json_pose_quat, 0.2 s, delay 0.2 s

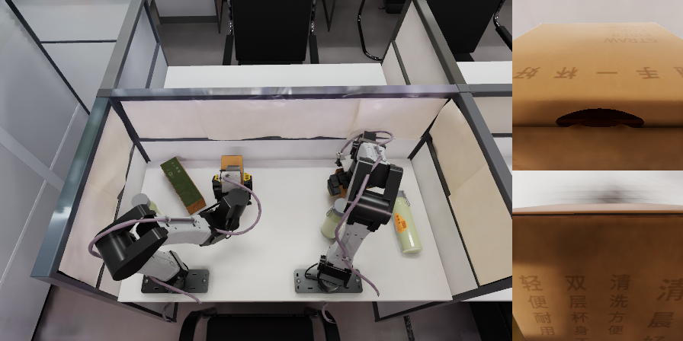R 302 -334 33, 0 1 -100, 22 -98 -1, 94. L 299 57 137, 97 0 -26, 0 -100 0, 65. Camera -190 -33 992, 51 2 -86, 0 -100 -2
{"right": {"position": [0.302, -0.334, 0.033], "rotation": [0.003, -0.994, -0.109, 0.001], "gripper": 0.094}, "left": {"position": [0.299, 0.057, 0.137], "rotation": [0.001, 0.793, 0.001, 0.609], "gripper": 0.065}}

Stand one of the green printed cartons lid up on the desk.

{"right": {"position": [0.302, -0.335, 0.031], "rotation": [0.003, -0.994, -0.108, 0.002], "gripper": 0.093}, "left": {"gripper": 0.066}}
